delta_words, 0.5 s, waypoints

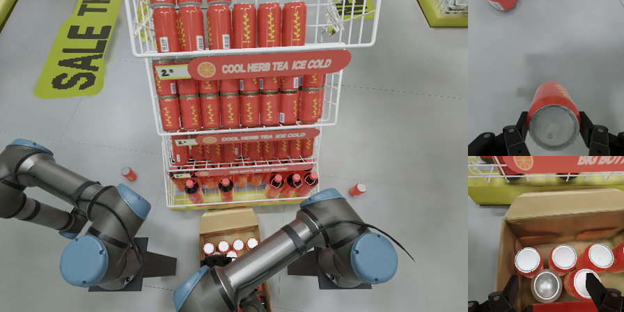R -83 1354 72, -4 83 56, 100 0 8, 86. L -753 1406 344, 0 100 -1, 71 -1 -70, 65. Camera 1564, 0 91 42, 100 0 0

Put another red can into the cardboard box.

R right 106 down 5 away 47 tipnear 7 cw 34 tipleft 1 open 1 L right 104 up 65 near 18 tipnear 7 cw 4 tipright 1 close 20
